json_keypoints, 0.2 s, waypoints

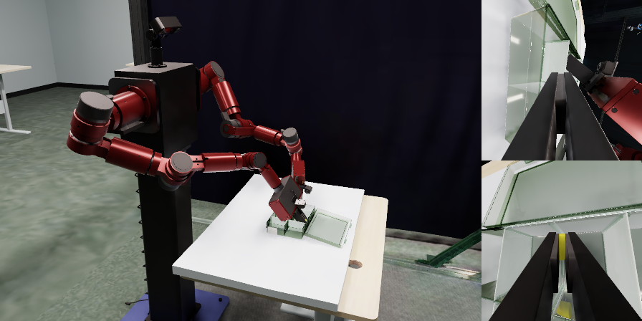R 592 -69 30, 55 19 -82, -5 -96 -26, 5. L 559 22 54, 27 -86 -43, 13 -41 90, 0. Camera 848 -1413 748, -32 88 -34, 94 34 0
{"right": {"points": [527.0, -92.4, 128.1, 593.0, -56.9, 33.5, 591.9, -81.5, 26.9]}, "left": {"points": [527.4, 125.7, 105.9, 560.7, 18.1, 63.3, 558.2, 26.4, 45.2]}}

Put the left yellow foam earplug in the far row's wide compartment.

{"right": {"points": [526.3, -92.9, 126.0, 592.2, -50.6, 33.1, 590.7, -87.7, 23.1]}, "left": {"points": [527.4, 125.6, 106.1, 560.7, 18.0, 63.4, 558.1, 26.3, 45.4]}}
